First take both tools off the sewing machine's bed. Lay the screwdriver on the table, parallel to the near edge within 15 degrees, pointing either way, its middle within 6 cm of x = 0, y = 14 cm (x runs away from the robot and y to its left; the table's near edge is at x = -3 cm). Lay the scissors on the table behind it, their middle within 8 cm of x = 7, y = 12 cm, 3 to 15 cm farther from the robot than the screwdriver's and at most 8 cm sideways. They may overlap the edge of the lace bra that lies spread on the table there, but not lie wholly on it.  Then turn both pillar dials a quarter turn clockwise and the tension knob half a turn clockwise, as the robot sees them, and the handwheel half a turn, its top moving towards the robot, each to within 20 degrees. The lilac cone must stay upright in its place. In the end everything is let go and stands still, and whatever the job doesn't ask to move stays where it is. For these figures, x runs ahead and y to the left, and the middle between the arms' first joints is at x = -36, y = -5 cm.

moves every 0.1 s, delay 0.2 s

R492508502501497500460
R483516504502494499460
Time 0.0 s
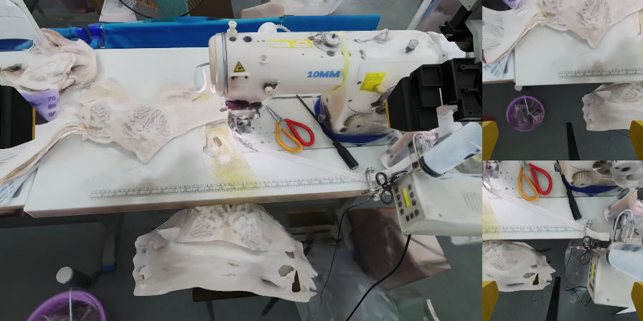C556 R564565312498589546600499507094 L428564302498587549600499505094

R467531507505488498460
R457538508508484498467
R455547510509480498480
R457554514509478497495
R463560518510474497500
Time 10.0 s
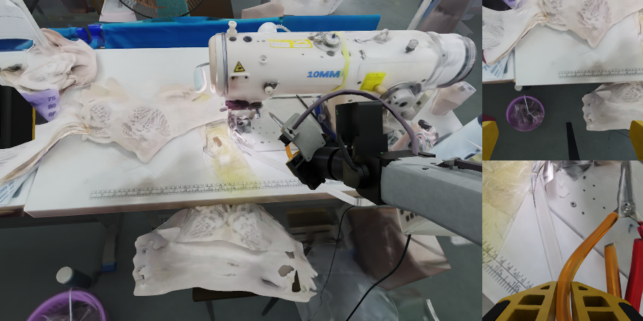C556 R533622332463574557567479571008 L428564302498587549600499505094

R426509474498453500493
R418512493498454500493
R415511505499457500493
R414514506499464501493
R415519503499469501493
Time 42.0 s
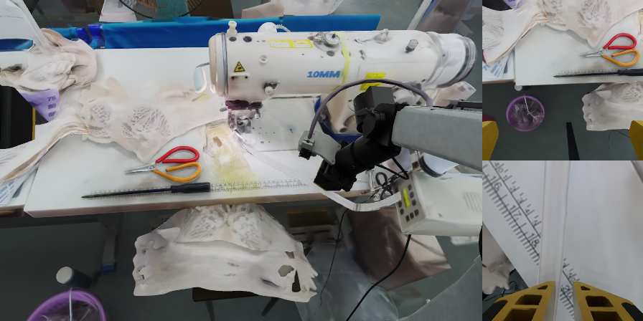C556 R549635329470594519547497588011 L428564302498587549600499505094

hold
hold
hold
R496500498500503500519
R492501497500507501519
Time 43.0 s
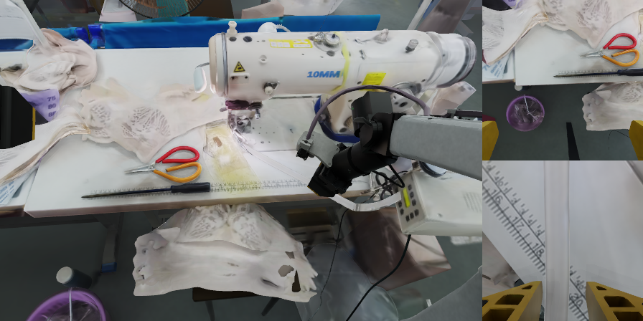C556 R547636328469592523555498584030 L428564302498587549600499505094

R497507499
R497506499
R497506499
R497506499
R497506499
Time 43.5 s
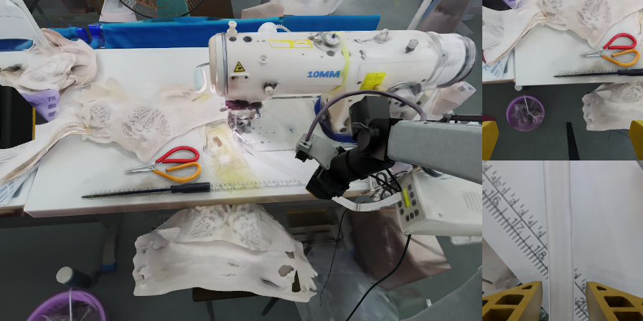C556 R546637328469592524557498582030 L428564302498587549600499505094

R498506499
R499506499
R501506499
R501505499
R501502500
R501502500
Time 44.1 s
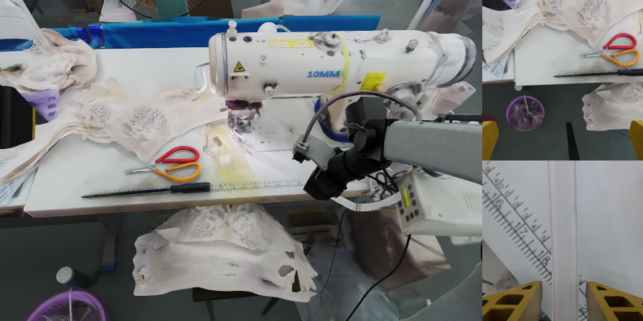C556 R545638328469592523556499583030 L428564302498587549600499505094

R501502500
R501502500
R501502500
R501502500
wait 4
R500501500500500499483
R500502500500500499483
R502502499500501499492
R502502499499501499494
R502502498499501500494
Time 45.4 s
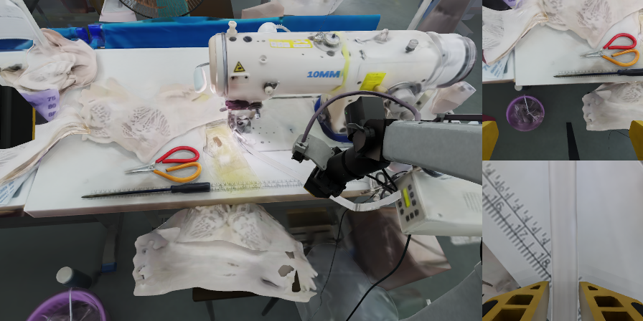C556 R545638328469592523556498583020 L428564302498587549600499505094

R502502498499501500494
R502502498499501500504
R502502498
R502502498
R502502498
R498502498
R494502498499500500500
R491502498
R487502498499498499500
R485502497
R484503496
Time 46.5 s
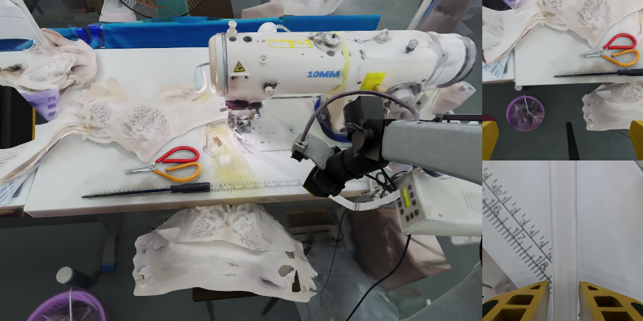C556 R544638329470592524557497582019 L428564302498587549600499505094

R486503495499498502500
R488503495498497502500
R489503494498497503500
R489503495498497503500
R489503495498497503500
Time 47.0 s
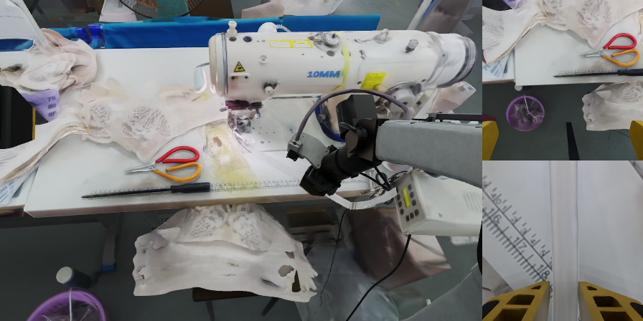C556 R543637329473593525557495582019 L428564302498587549600499505094

R489503495498497503500
R489503495498497503500
R489503495498497503500
R489503495498497503500
R489503495498497503500
R489503495498497503500
R489503495498497503500
R489503495498497503500
R484502495498496503500
R480502495498495503500
R479502500498493503500
R482502504498491503500
R487502508498489503500
R490503510498488503500
R494503511499486503500
R497503510499486503500
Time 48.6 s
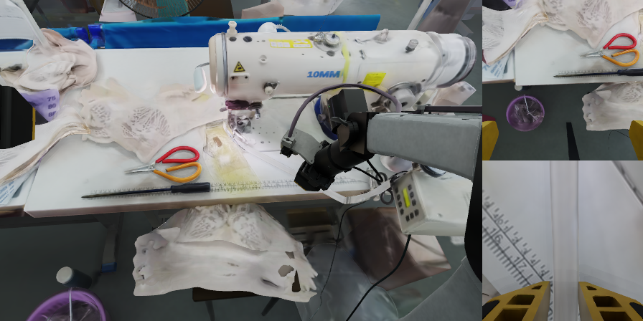C556 R540637332472593523553495584018 L428564302498587549600499505094

R500503510499486503500
R502503510499487503500
R505503511500488503500
R508504512500489502500
R511504512501490501500
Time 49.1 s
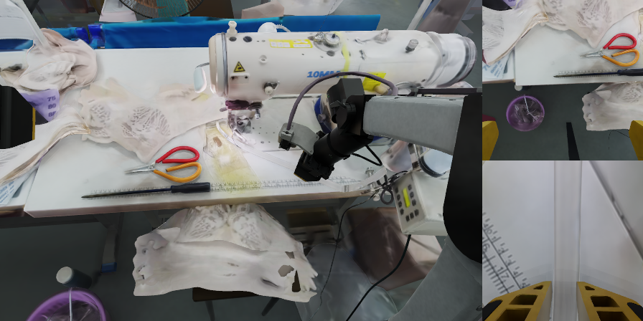C556 R539637337467593517542498591015 L428564302498587549600499505094

R512505512501492500500
R510505508501494499500
R509505504501496498500
R508505502500497498500
R508505502
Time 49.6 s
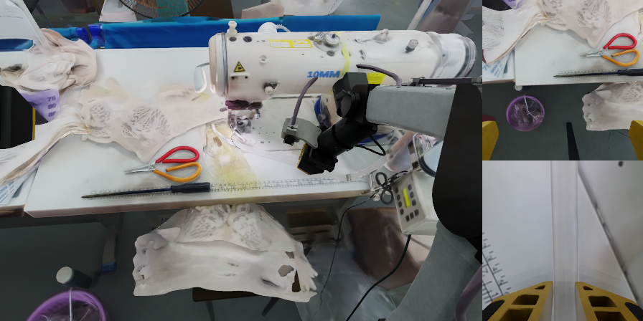C556 R541637341462592514534499594014 L428564302498587549600499505094

R508505502
R508505502
R508505502
R508505502
R508505502
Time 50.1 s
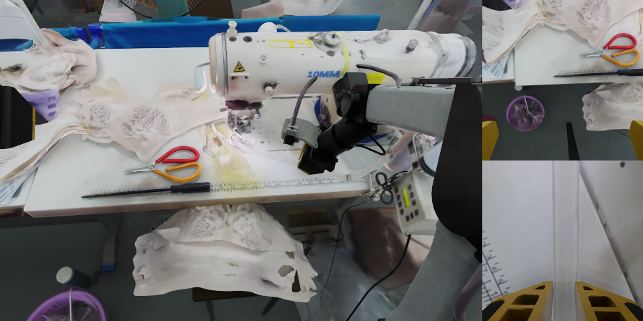C556 R541637341462592514532499595014 L428564302498587549600499505094

R508504502
R508504502
R508504502
R508504502
R513504503500500497500
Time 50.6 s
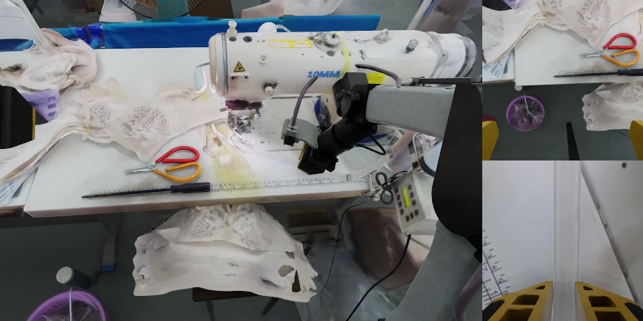C556 R541637341462592514531498595014 L428564302498587549600499505094

R519504503500500496500
R524504503500499496500
R530504503501500495500
R533504504501500494500
R534504504502500493500
R532504503502499493500
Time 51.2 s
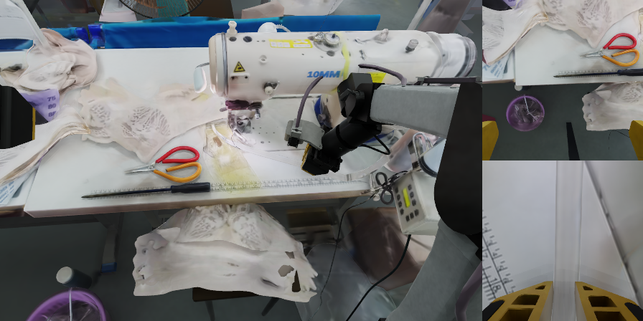C556 R543637340462592513529499596014 L428564302498587549600499505094

R532504502502499492500
R526504501501499493500
R518504501501499494500
R513504500500499494500
R512504500500499494500
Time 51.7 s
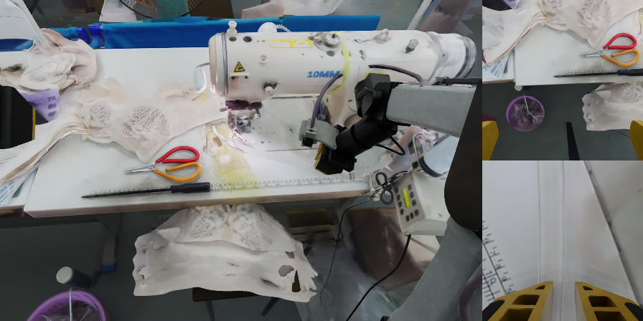C556 R551637341464592515529496595014 L428564302498587549600499505094

R511504500500499495500
R511503500500500495500
R511503500500500495500
R511503500500500495500
R511503500500500495500
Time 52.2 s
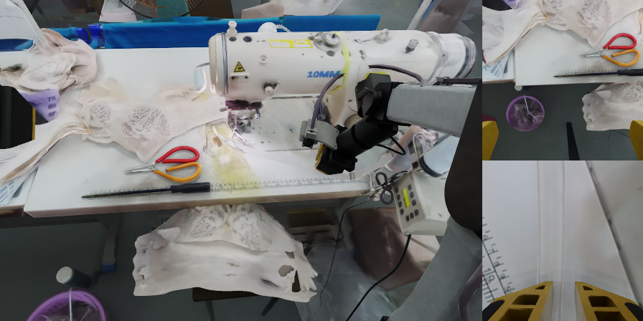C556 R551637341465592515529496596014 L428564302498587549600499505094

R511503500500500495500
R511503500500500495500
R511504500500500495500
R511503500500500495500
R499497498499501497500
R486490497499503499500
R479491496499504498500
R474491495499504498500
R477492495
R483492496
R489492496501500502514
R490492496
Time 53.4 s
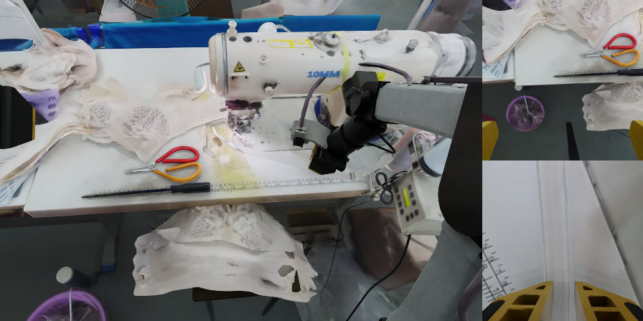C556 R547637340470594514534497594014 L428564302498587549600499505094

R490492495501499502492
R490492495501499502486
R492492499502499502493
R495492501
R495492501
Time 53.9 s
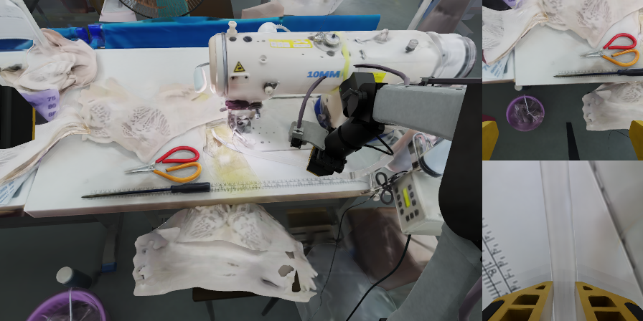C556 R546637339470594514534497594014 L428564302498587549600499505094

R496492501
R497492502
R498493503
R498493504
R498493504
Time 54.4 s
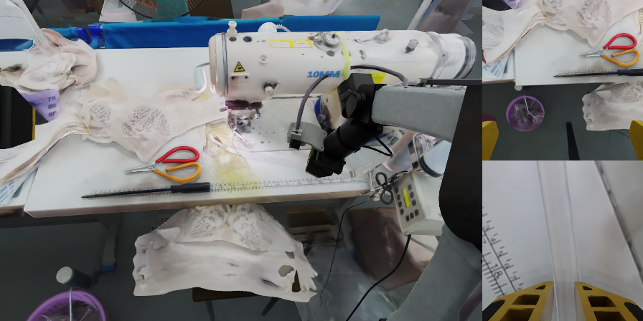C556 R546637338470594513533498594013 L428564302498587549600499505094

R498494504
R499495503
R500497503
R500498503
R500498502
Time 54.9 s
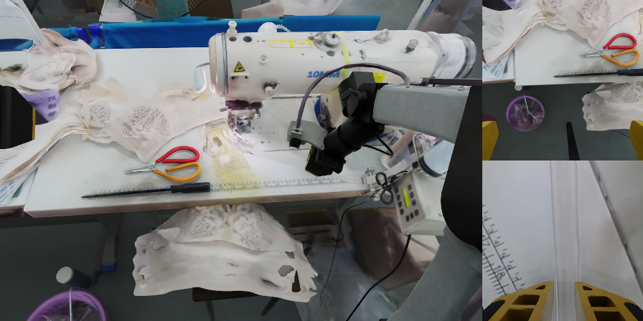C556 R545636339469594514533497594013 L428564302498587549600499505094

R500498502
R500499502
R500499502
R501499502
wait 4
R500499501500500500517
R500500501500500500517
R500500500499500500508
hold
